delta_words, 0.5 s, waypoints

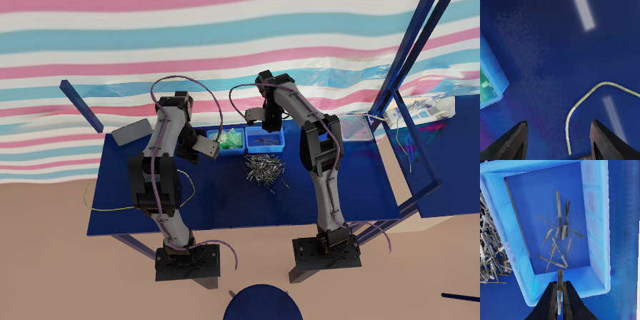R 92 871 604, -2 100 5, 12 -4 99, 4. L -162 826 466, 16 98 -7, -32 -1 -95, 44. Camera 973, -2 88 48, 100 2 0

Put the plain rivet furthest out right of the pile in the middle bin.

R left 1 down 72 away 1 tipnear 3 ccw 2 tipright 2 close 4 L right 0 tipaway 1 open 1
